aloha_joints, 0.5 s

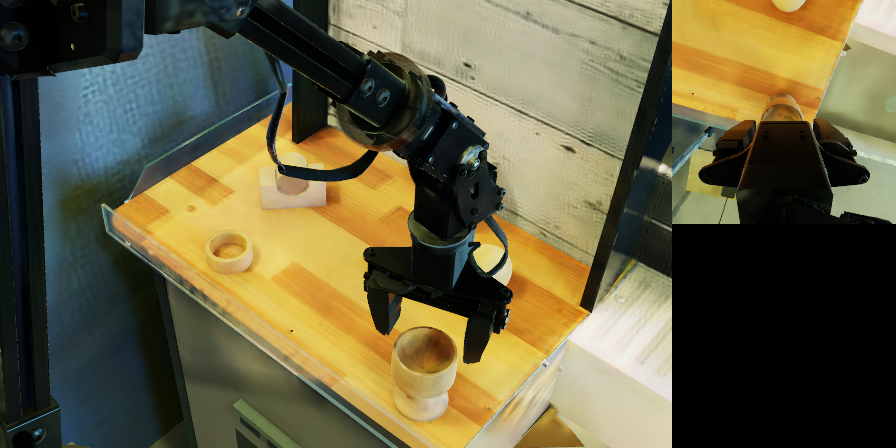R joints -4 11 34 3 41 -25, 280 -20 82, 4 0 -100, 32 -95 2, 56. Camera -54 -248 547, 53 51 -68, 69 -72 0
[-0.073, 0.195, 0.588, 0.051, 0.722, -0.439, 1.00]

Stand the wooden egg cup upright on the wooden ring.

[-0.079, 0.282, 0.601, 0.073, 0.656, -0.459, 1.00]
